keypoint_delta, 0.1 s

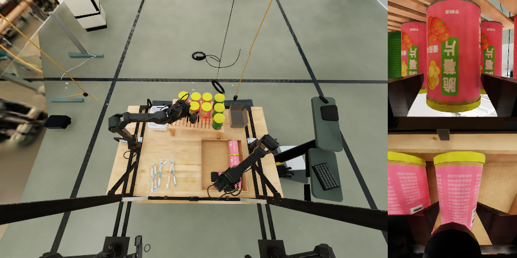R 193 971 59, 0 100 0, -100 0 1, 68. L -7 761 493, 72 35 60, -64 0 77, 77. Camera 1014, -1 91 41, 100 1 0

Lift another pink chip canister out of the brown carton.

R500496501492500500508501500 L500500500497501504502501497
